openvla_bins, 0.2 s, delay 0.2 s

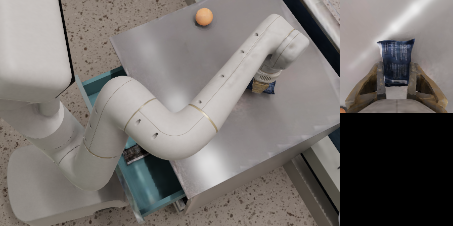R 276 -95 1063, 5 31 95, -25 93 -28, 48. Camera 1003, 0 -35 -94

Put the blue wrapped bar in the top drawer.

129 128 129 128 128 128 8
